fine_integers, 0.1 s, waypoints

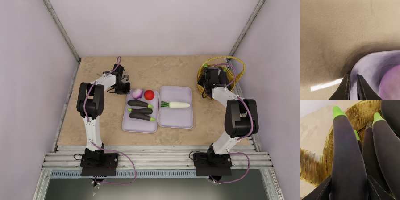R 464 -320 119, 75 -17 -64, -37 -91 -20, 37. L 434 181 19, 17 -29 -94, -8 -96 28, 11. Camera -158 18 954, 49 1 -87, 0 -100 -1
46389,-32008,11932,-27459,6689,-13295,3713,43363,18103,1885,28399,-748,2570,1118

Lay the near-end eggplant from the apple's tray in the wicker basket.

46046,-32785,10225,-27776,6917,-13020,0,42567,18676,452,28884,-659,2062,0
